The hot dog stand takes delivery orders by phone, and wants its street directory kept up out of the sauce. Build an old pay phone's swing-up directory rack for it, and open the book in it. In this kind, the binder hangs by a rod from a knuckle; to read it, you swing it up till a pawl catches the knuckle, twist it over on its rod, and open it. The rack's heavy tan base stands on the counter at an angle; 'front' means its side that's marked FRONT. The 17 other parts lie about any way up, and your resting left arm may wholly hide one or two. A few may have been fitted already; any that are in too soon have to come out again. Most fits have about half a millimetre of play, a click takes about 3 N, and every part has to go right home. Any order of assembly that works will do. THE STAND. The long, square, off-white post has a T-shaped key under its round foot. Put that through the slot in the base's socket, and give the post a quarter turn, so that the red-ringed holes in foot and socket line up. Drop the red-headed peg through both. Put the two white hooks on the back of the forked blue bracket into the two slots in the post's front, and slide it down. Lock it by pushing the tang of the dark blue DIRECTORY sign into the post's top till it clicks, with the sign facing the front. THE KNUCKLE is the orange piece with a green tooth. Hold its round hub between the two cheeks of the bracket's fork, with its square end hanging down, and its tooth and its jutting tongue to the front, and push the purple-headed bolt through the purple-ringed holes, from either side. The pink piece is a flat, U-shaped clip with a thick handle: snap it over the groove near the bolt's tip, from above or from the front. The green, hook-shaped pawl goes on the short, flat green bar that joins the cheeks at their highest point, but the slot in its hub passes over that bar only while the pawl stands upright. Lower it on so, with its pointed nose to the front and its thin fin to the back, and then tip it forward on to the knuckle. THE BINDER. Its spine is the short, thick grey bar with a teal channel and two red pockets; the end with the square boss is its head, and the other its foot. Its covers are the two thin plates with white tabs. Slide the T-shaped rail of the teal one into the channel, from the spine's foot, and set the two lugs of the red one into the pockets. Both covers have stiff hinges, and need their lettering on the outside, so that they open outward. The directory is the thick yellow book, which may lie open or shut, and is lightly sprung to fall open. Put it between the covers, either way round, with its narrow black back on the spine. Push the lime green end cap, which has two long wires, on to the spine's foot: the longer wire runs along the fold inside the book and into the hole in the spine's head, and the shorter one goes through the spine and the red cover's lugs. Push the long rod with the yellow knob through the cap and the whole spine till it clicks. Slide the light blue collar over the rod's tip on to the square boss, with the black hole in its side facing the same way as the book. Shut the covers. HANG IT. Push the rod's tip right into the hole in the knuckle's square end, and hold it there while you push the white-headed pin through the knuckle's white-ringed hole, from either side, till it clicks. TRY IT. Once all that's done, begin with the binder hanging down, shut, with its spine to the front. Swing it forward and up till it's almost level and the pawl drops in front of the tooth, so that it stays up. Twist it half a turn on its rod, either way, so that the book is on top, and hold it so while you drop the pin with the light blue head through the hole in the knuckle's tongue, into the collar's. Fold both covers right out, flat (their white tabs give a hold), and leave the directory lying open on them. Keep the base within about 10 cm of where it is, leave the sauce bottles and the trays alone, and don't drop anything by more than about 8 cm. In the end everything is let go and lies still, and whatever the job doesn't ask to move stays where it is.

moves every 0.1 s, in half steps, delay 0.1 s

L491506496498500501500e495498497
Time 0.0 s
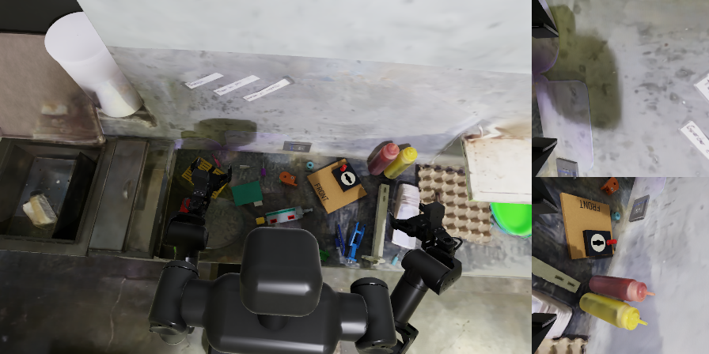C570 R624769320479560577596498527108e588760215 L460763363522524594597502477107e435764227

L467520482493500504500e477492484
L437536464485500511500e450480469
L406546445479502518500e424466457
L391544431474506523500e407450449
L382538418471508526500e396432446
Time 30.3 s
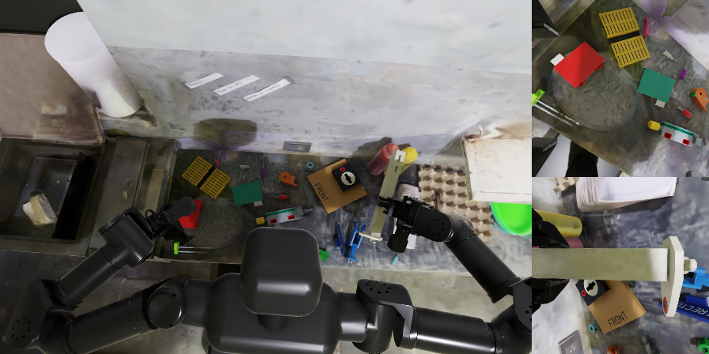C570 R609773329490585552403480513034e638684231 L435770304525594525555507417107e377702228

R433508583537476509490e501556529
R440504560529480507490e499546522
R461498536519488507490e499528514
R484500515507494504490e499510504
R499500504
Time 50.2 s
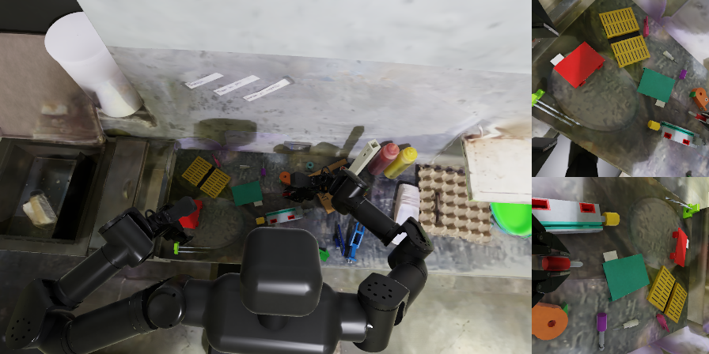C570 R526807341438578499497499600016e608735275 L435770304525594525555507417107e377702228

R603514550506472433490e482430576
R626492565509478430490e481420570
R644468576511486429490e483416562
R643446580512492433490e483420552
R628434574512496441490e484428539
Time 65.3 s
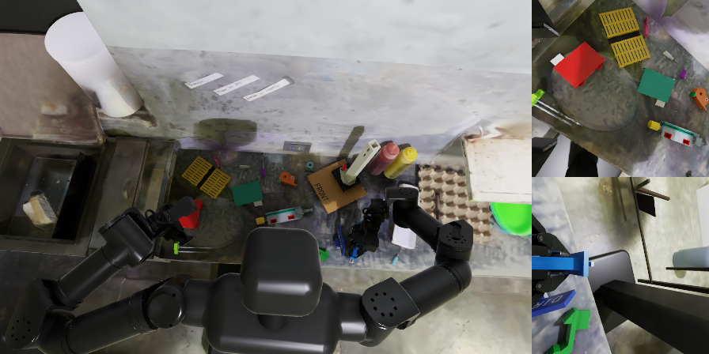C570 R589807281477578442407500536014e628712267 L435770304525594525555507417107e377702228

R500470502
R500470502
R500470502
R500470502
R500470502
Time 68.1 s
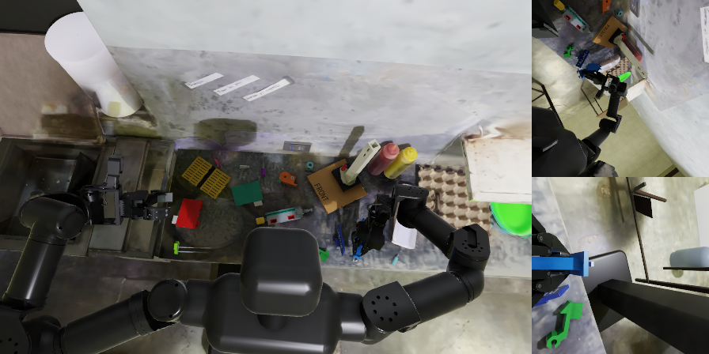C570 R588795281477579442407500536014e631706263 L445704305598517507518420442107e377688225

L472406512508494473500e504486493
L480444507506496485500e502492492
L487478503501496494500e501496494
L494494501
L496498499
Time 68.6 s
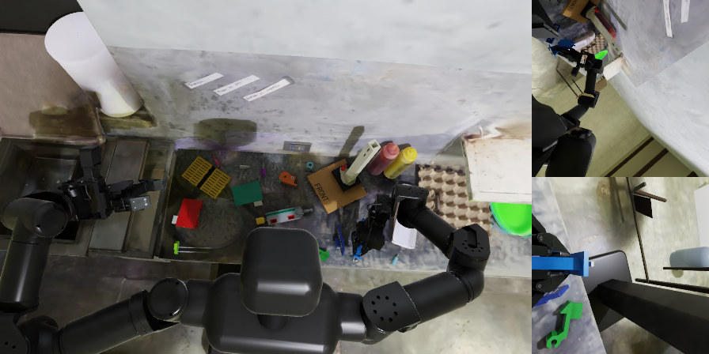C570 R588795281477579442407500536014e631706263 L441687307600500510506421439107e377686225

L494498499
L494498499
L494498499
hold
hold
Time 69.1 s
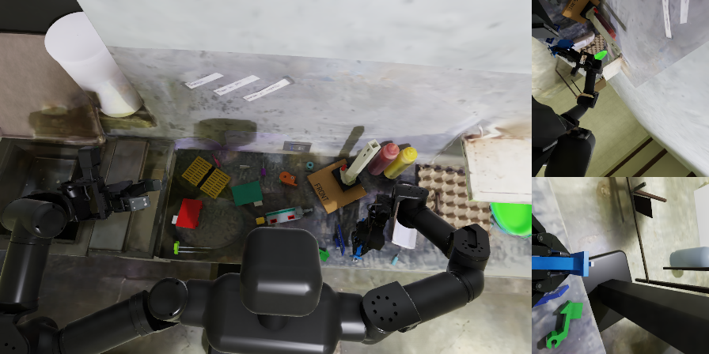C570 R588795281477579442407500536014e631706263 L441687307599499510506421439107e378686224

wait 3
R498498500500500502490e500500500
R493492496495504505490e500504500
R489486495490508508490e498508500
R482480496485512513490e498510501
R480474499482516516490e496514501
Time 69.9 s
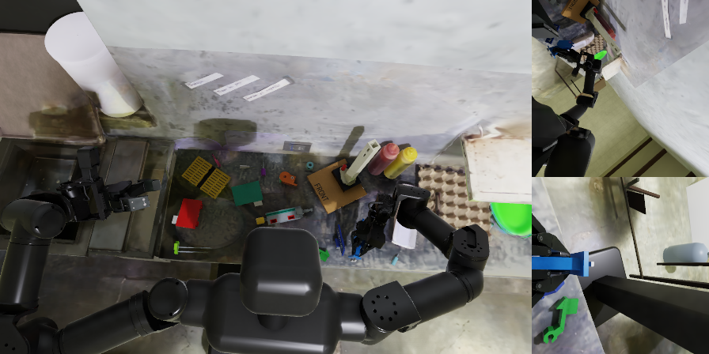C570 R586793281471574439408497540014e631707263 L441687307599499511506421439107e378686224

R479472503481518518490e496516499
R479470509481520520490e496516499
R482468514482522522490e496518499
R487468520484524523490e497518497
R492470523486524523490e497518497
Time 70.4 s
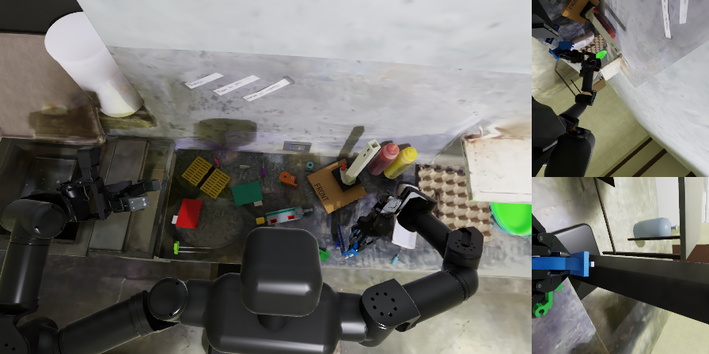C570 R581784283448556435418489557014e630711263 L441687307599499511506421439107e378686224

R496474526489522522490e494518499
R500478525491520520490e494518499
R505482524494518517490e497516497
R507486520495516513490e497512497
R506490516495512511490e497510497
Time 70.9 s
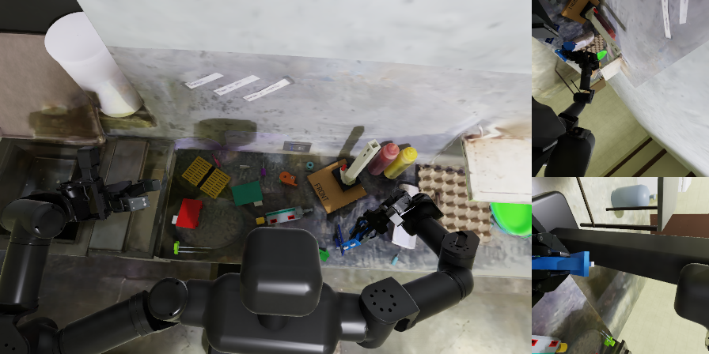C570 R580777290428539443433481572014e629715263 L441687307599499511506421439107e378686224

R504496509499508506490e498508500
Re500502500
hold
hold
hold
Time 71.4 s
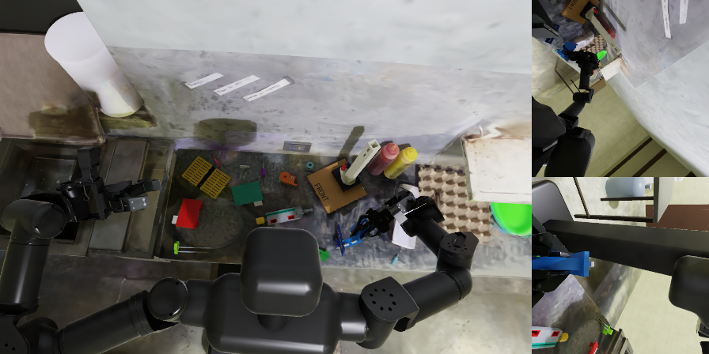C570 R581776291424535445437479575014e629716263 L441687307599499511506421439107e378686224

hold
R495498505500502502490e498504501
R473490520496506509490e492512506
R445476540489512520490e484522515
R421464555484516531490e477532519
R404450565478518540490e470542522
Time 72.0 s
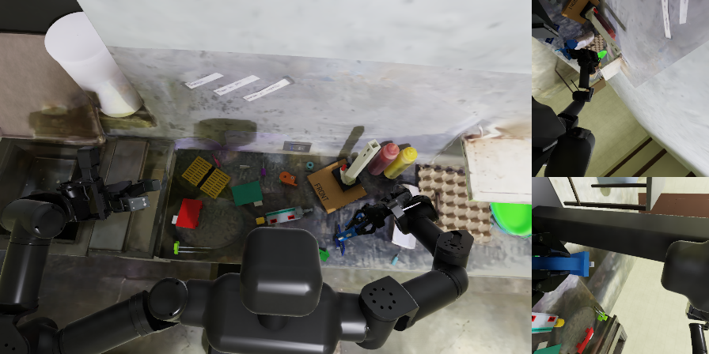C570 R574772298417525450445478580014e626719264 L441687307599499511506421439107e378686224

R396434574470520548490e462550520
R397420578464522557490e457556516
R409412581457520566490e450562511
R427408581452516573490e445568507
R452408579450514579490e441570498
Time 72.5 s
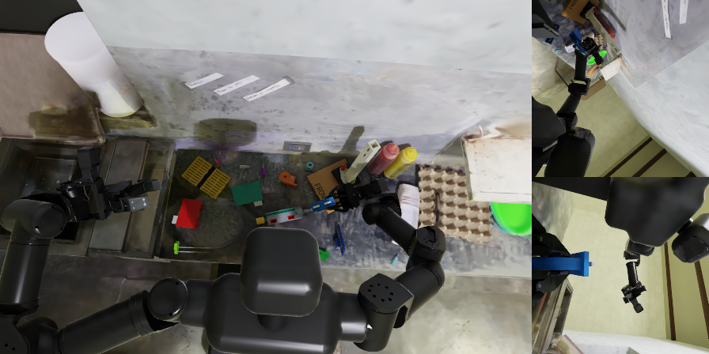C570 R550752319411467469472486595014e616732268 L441687307599499511506421439107e378686224

R480418575449510582490e439568489
R505432571449508584490e438566483
R528450562453504583490e439560479
R547470552459502583490e442554476
R558488543467502578490e444546474
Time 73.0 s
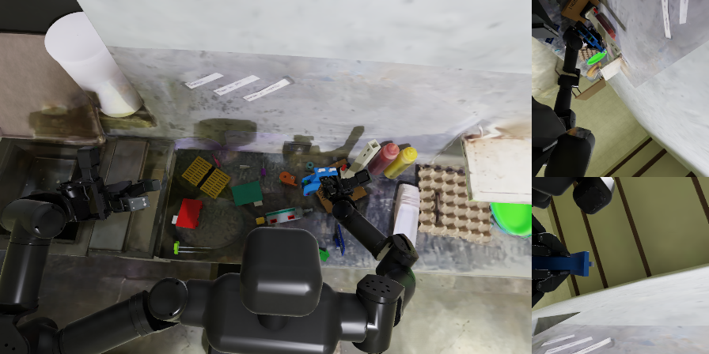C570 R551734339459409504479514597014e601748266 L441687307599499511506421439107e378686224

R558502531473502570490e451540474
R553512519481502555490e461530474
R542514512486500542490e472522481
R527510507492500525490e482512488
R510504500498500510490e491506494
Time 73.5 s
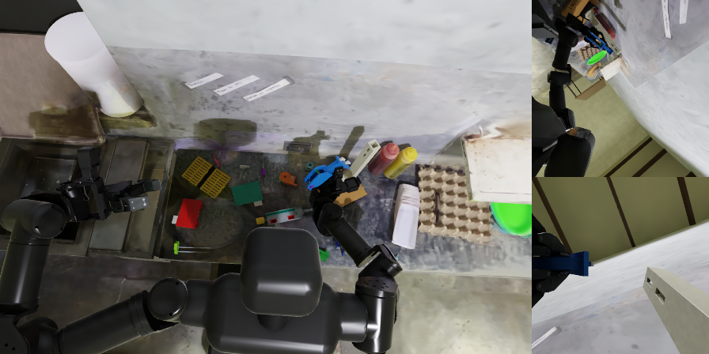C570 R564735346507403524471521593014e591756261 L441687307599499511506421439107e378686224

hold
hold
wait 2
R506498508497498512490e488504499
R528498527493496537490e465514500
R551504543492492566490e439522498
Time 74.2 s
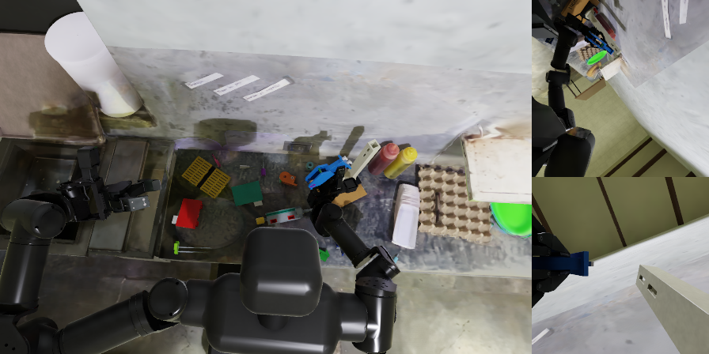C570 R566736348516405526468520593014e588757260 L441687307599499511506421439107e378686224

R568514543493490581490e425524496
R571526529498492576490e432520492
R551524510502498552490e454512493
R524512504499500520490e481504495
R506504501
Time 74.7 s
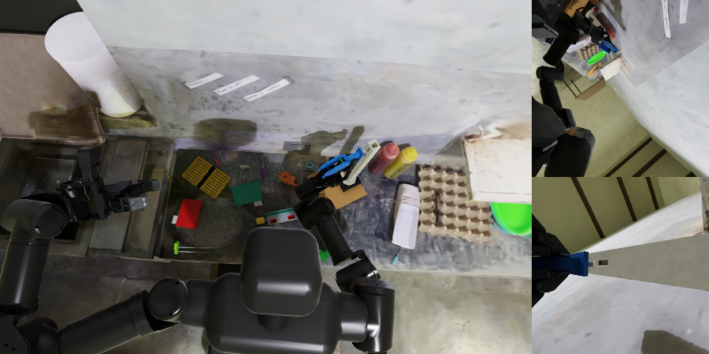C570 R579740355562428532455501589014e574761259 L441687307599499511506421439107e378686224

hold
hold
hold
R504500501
R508500502
R510500502
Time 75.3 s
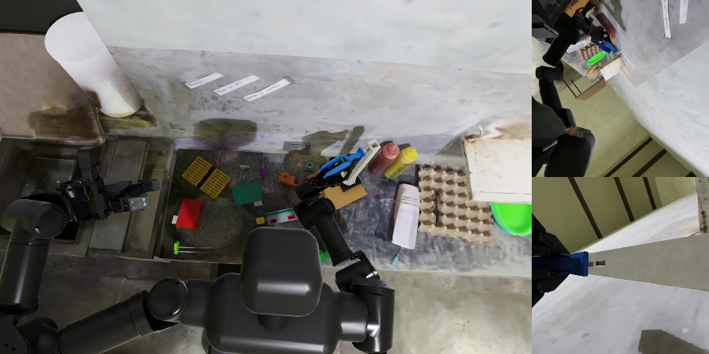C570 R580740355562429532455501589014e574762259 L441687307599499511506421439107e378686224

R511500505
R509500504500500502490
R509500504
R509498504
R509498504e515494508
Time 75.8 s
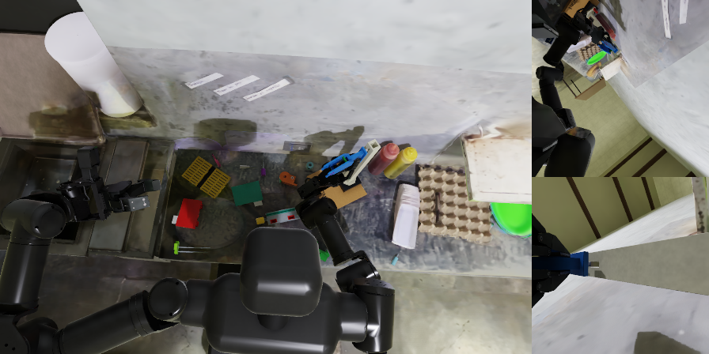C570 R582740356563429532455501589014e575761259 L441687307599499511506421439107e378686224

R509500506e514494510
R507498506
R507498506
R505498503
hold
